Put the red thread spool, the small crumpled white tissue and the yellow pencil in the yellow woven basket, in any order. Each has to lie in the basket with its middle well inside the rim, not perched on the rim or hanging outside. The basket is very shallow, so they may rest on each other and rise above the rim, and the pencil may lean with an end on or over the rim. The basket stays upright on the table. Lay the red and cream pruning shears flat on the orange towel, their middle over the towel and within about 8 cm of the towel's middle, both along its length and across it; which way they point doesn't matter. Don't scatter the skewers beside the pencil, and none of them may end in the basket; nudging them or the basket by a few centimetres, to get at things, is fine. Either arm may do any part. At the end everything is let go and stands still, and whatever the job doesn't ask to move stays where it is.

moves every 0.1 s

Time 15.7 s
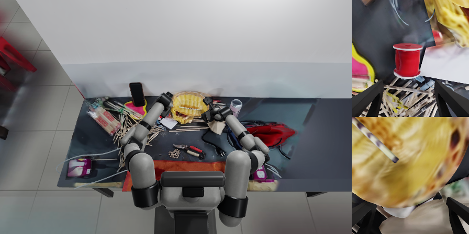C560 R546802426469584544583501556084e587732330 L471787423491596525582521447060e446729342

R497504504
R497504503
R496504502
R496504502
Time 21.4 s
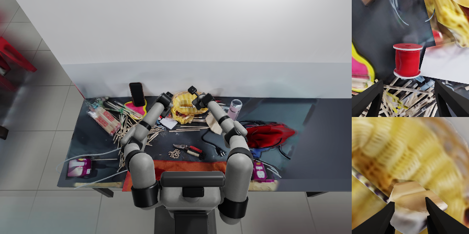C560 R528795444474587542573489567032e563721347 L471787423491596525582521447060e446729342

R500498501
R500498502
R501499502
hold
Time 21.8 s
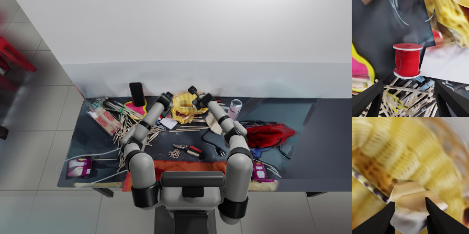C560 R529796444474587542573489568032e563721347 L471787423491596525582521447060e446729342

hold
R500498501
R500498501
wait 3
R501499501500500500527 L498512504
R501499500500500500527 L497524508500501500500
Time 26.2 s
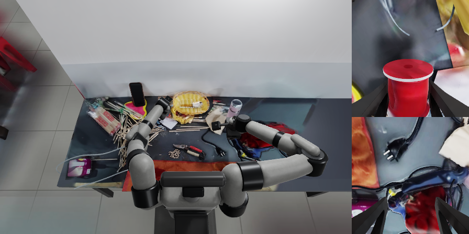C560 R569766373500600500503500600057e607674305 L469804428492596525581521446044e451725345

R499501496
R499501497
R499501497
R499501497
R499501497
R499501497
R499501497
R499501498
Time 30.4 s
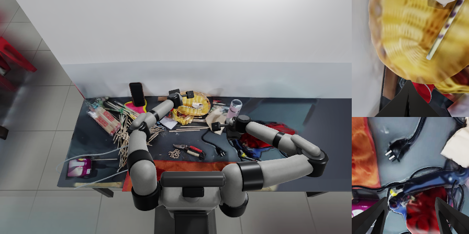C560 R568766372500600500502500600057e607673305 L498785443509590543520541411000e457708350

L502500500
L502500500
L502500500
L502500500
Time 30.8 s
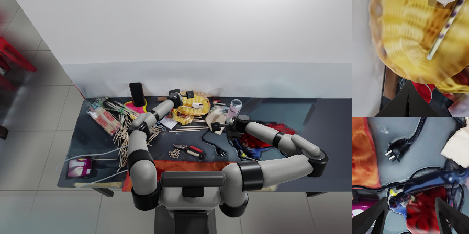C560 R568766372500600500502500600057e607673305 L498785443509590543519541411000e457708350

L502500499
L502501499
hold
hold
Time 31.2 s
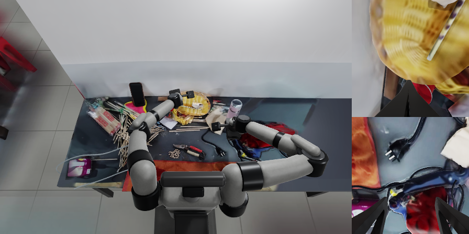C560 R568766372500600500502500600057e607673305 L499785443509590544519541411000e457708351

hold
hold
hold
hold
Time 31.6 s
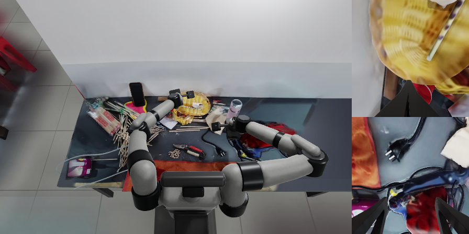C560 R568766372500600500502500600057e607673305 L499785443509590543519541411000e457708351

hold
hold
hold
hold
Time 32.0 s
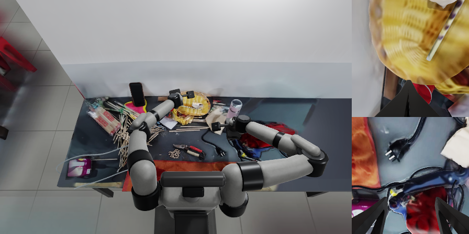C560 R568766372500600500502500600057e607673305 L499785443509590543519541411000e457708351

hold
hold
hold
hold
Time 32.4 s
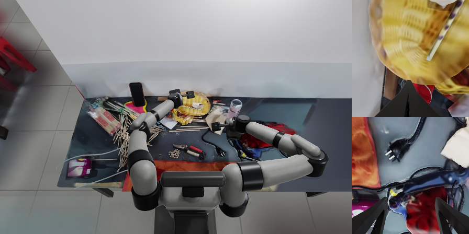C560 R568766372500600500502500600057e607673305 L499785443509590543519541411000e457708351

hold
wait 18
L495501498497503502516
L491502496494507504516
L485501497493509507534
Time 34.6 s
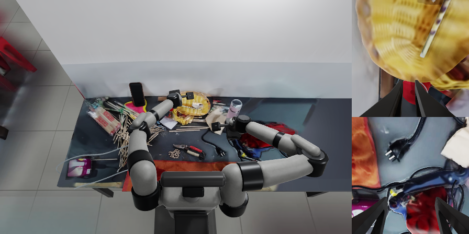C560 R568766372500600500502500600057e607673305 L497786442509593537512536407019e458707351

L485499498493509507523
L488499499495506505513
L493499499496506503521
L495499498496506503520
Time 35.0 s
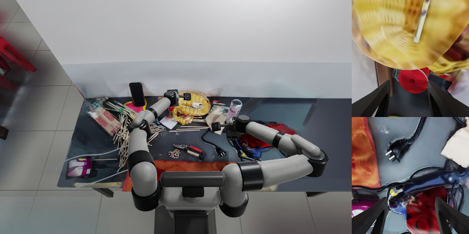C560 R568766372500600500502500600057e607673305 L493787441506596528501528404049e458704351

L493499499497505503512
L494499500497504503500
L496500499498503502500
L497499499498503502511
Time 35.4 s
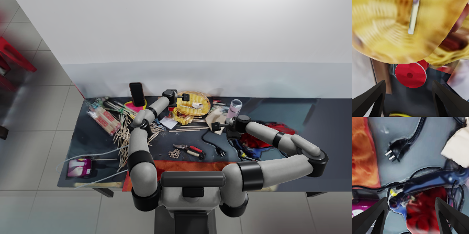C560 R568766372500600500502500600057e607673305 L490787440504597524495524403057e459703351

L496499499498504502511
L493499500498504503507
L495499500499502502500
L499498501
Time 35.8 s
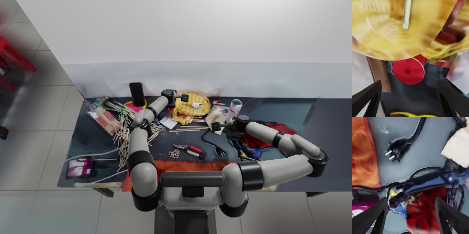C560 R568766372500600500502500600057e607673305 L489788440502598522491522403065e459703351

L501498501
hold
hold
hold
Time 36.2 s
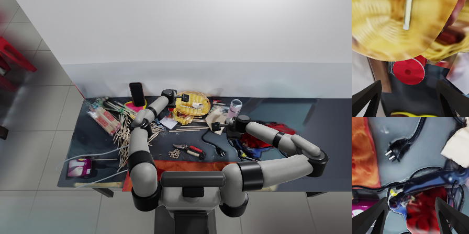C560 R568766372500600500502500600057e607673305 L489787440503598522491522403065e460703351

hold
hold
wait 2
L498511502
L497520503
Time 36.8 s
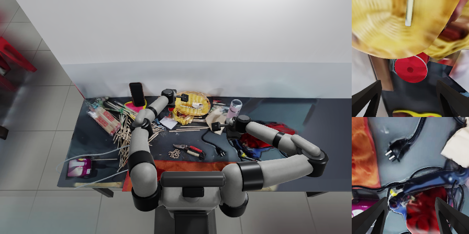C560 R568766372500600500502500600057e607673305 L487788441501597522490522403065e461703352

L499521501
L503520499
L505515502
L504514502
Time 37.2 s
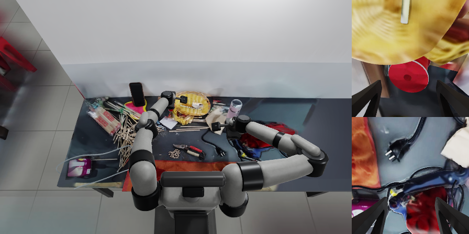C560 R568766372500600500502500600057e607673305 L487795442500598521490521403065e466706352

L505512500
L504510500
L503509501
L503509501
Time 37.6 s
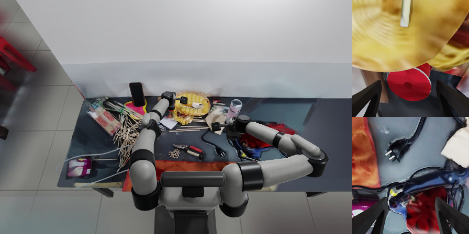C560 R568766372500600500502500600057e607673305 L487797442501598521490521403065e469708353

L504510500
L504510499
L503510498
L502508498
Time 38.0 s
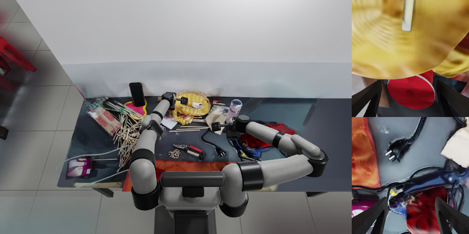C560 R568766372500600500502500600057e607673305 L487799443501597522490522403065e470710353

L502505499499500499491
L503503499499500499491
L504503498500500499482
L504503498500500499482
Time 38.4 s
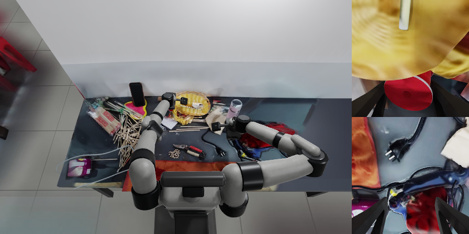C560 R568766372500600500502500600057e607673305 L487800443501598522489522403050e470711353

L503502499500500499482
L501502500500500499482
L502502500500500498491
L502502499500500499491
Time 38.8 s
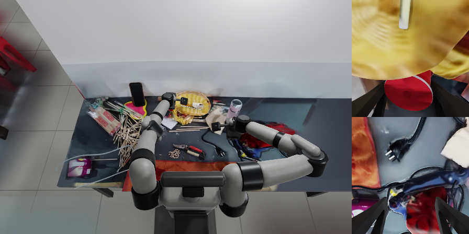C560 R568766372500600500502500600057e607673305 L487800443501598522489522403049e470711353

L502502499500499499491
L502501500
L502501500
L503501500
L502501499
L502501500
L502502499
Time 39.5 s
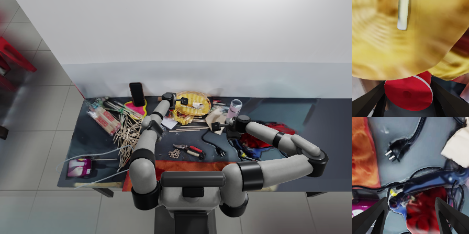C560 R568766372500600500502500600057e607673305 L488800443501598521489521403049e470711353

L501502500
hold
L501502500
L502502499
